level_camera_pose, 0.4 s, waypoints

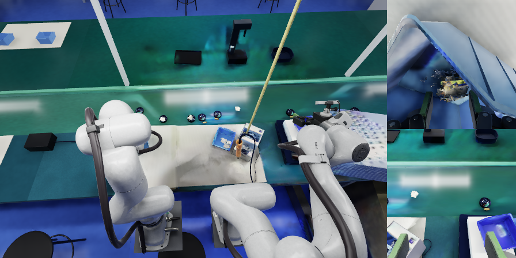R 520 786 561, -6 55 83, 100 0 7, 86. L -334 1148 626, 20 91 36, -81 -5 59, 44. Camera 1176, 0 85 52, 100 0 0
R630697390494555583600500507086 L417787407520591536419495559044

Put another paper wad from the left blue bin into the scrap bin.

L416788408520591536419495559043
